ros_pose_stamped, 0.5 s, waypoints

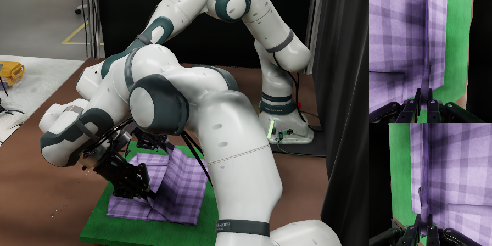R 330 -137 133, -76 -4 -65, 65 3 -76, 12. L 324 117 132, -75 -3 -66, -65 -3 76, 12. Camera 37 1113 923, 17 -86 -48, -98 -19 0
right_pose: {position: {x: 0.3296, y: -0.1374, z: 0.1334}, orientation: {x: -0.628, y: -0.657, z: 0.303, w: 0.287}}
right_gripper: {position: 0.0117}
left_pose: {position: {x: 0.3239, y: 0.1170, z: 0.1324}, orientation: {x: 0.656, y: -0.630, z: -0.288, w: 0.299}}
left_gripper: {position: 0.0119}

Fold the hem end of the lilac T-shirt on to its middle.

right_pose: {position: {x: 0.3318, y: -0.1367, z: 0.1283}, orientation: {x: -0.626, y: -0.653, z: 0.312, w: 0.290}}
right_gripper: {position: 0.0002}
left_pose: {position: {x: 0.3267, y: 0.1148, z: 0.1276}, orientation: {x: 0.654, y: -0.629, z: -0.291, w: 0.303}}
left_gripper: {position: 0.0000}
